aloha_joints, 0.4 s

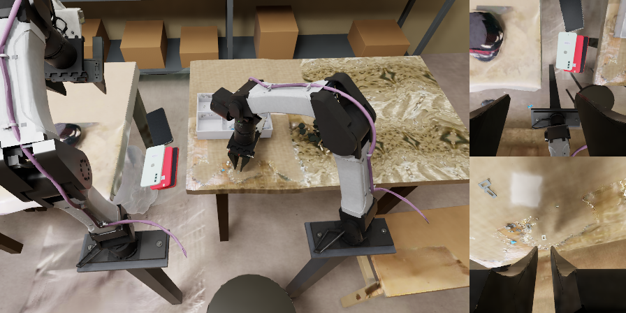R joints 47 116 84 -59 0 72, 219 -12 31, -2 -1 -100, -42 -91 1, 16. L joints 11 86 111 -87 4 9, 278 349 304, 47 2 -88, 2 -100 -1, 87. Camera -240 40 777, 55 -4 -83, -6 -100 1
[0.196, 1.501, 1.929, -1.514, 0.075, 0.161, 1.00, 0.820, 2.019, 1.467, -1.031, -0.007, 1.256, 0.19]

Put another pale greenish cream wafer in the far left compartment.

[0.196, 1.501, 1.929, -1.514, 0.075, 0.161, 1.00, 0.817, 2.028, 1.450, -1.003, -0.008, 1.255, 0.20]
